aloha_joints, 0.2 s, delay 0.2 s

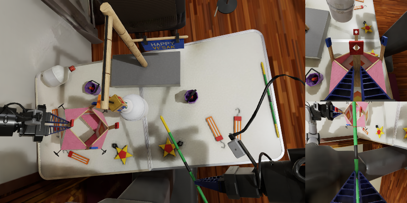R joints 38 -76 -26 -117 -147 87 -103, 122 -226 360, -9 93 -35, 2 -35 -94, 7. L joints -17 97 -21 -112 -47 -63 -18, 273 228 302, -6 -68 -73, -99 -7 15, 14. Camera 284 -201 903, 11 19 -98, 0 -98 -19
[-0.296, 1.691, -0.366, -1.961, -0.820, -1.103, -0.320, 0.13, 0.670, -1.320, -0.460, -2.040, -2.569, 1.519, -1.797, 0.07]

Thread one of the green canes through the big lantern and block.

[-0.450, 1.616, -0.444, -2.042, -1.051, -1.050, -0.544, 0.00, 0.723, -1.230, -0.520, -2.096, -2.617, 1.629, -1.830, 0.00]
